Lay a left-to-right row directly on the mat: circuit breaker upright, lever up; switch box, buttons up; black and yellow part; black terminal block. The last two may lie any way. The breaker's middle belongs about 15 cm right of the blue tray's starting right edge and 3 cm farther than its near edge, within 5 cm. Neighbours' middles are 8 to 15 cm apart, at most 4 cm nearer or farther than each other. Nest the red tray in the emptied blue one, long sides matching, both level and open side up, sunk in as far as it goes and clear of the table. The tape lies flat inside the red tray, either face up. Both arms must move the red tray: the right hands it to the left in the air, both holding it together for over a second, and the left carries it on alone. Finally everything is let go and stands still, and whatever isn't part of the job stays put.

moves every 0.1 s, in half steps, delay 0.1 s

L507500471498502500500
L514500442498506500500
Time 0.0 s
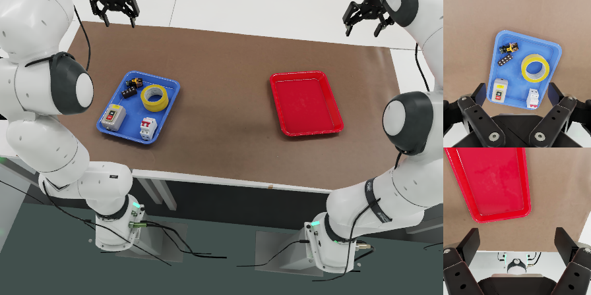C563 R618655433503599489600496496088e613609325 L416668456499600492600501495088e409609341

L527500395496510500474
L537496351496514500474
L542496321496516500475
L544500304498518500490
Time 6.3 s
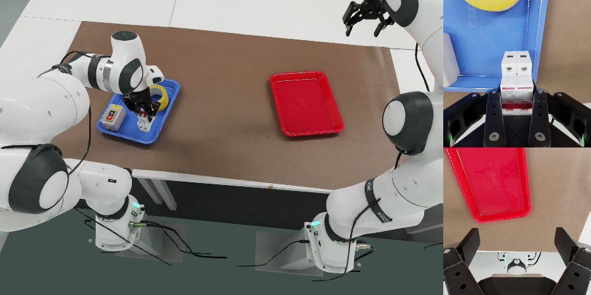C563 R618655433503599489600496496088e613609325 L433721395495599485597501474037e407611296

L492496497
L494498497
L496502496
L496504498
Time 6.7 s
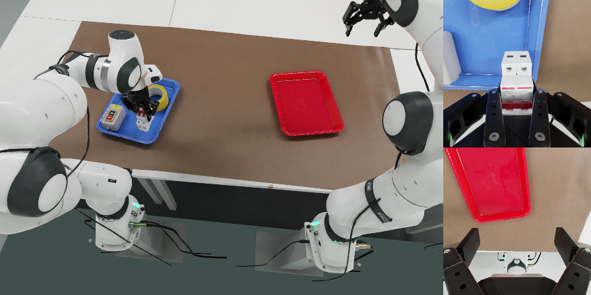C563 R618655433503599489600496496088e613609325 L432719394496599485597500475037e407611295

L496504498
L496504500
L498502502
L498500504
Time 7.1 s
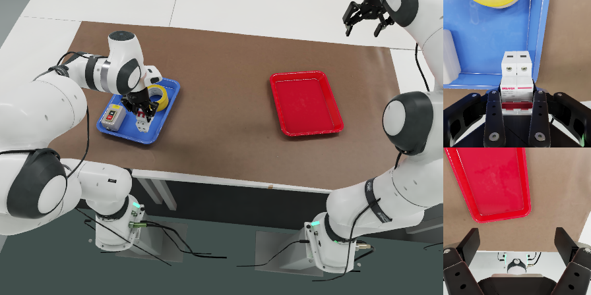C563 R618655433503599489600496496088e613609325 L432720393495599485597501475037e407611295

L498500504
L498500504
L500500504
hold
hold
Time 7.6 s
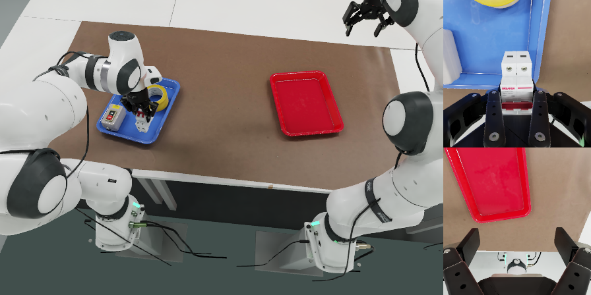C563 R618655433503599489600496496088e613609325 L432720394495599486597501474037e407611294

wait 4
L533500493498496500490
L567500485498492500490
L618500474498486500490
L663500465498480498490
L691502460498478496490
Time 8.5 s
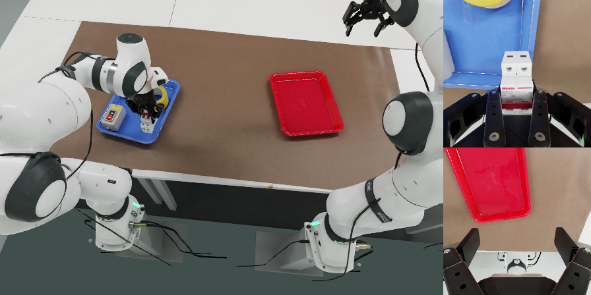C563 R618655433503599489600496496088e613609325 L442720391493599487598504478037e407611295

L701506459495476494490
L697518461493476495490
L693528464489476493490
L672540470487478493490
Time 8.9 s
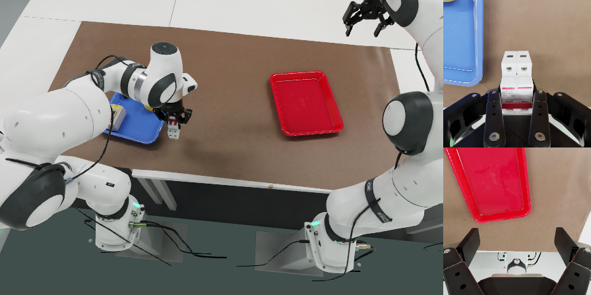C563 R618655433503599489600496496088e613609325 L468720385494599491599505488037e410610298

L652550474485480493490
L617558480485484493490
L589562485485486491490
L561560488485488493490
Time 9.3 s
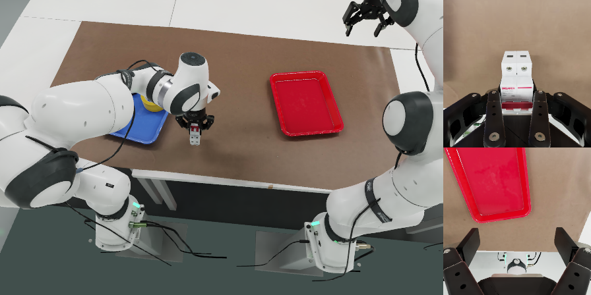C563 R618655433503599489600496496088e613609325 L482726382495599490600504493037e414608306

L543554489487490493490
L533544491489492495490
L527538491489494495490
L523528492492494497490
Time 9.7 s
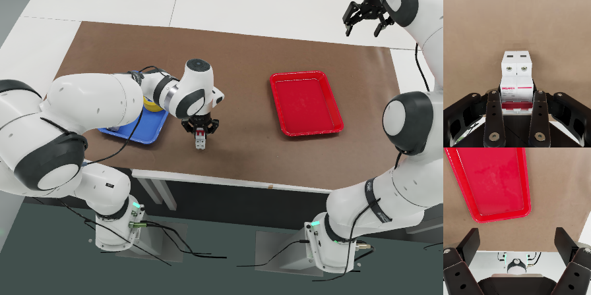C563 R618655433503599489600496496088e613609325 L486733382497599488600503495037e417608314

L519520492492494497490
L517516492494494497490
L517512492494494497490
L517512492494494497490
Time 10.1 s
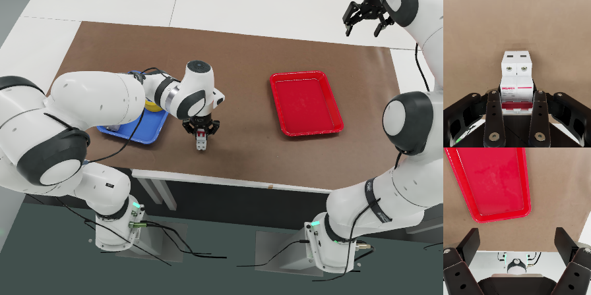C563 R618655433503599489600496496088e613609325 L487734382497599487600502495037e417608316

L515512490494494497490
L515512490494494497490
L513508493494494497490
L510504497496496498490
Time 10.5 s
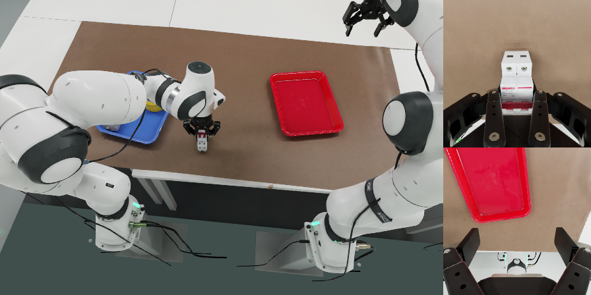C563 R618655433503599489600496496088e613609325 L488736381498599486600502496037e418608317

L506500501
L506496503
L504494504
L502494502
